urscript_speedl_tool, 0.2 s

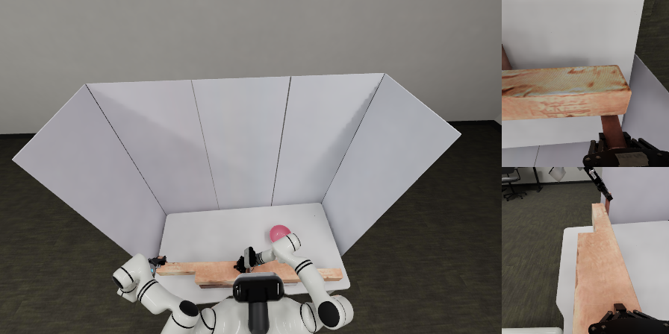R -78 1264 355, -72 70 -2, -3 0 100, 0. L -506 1239 393, -1 77 64, -100 0 -2, 30. Camera 1421, 0 75 66, 100 -1 0

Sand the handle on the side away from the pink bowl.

speedl(in_tool([0.000, 0.000, 0.000, 0.00, 0.00, 0.00]), a=5) # right
rq_move(255) # right
speedl(in_tool([-0.001, -0.031, 0.001, -0.01, -0.01, 0.00]), a=5) # left
rq_move(255) # left
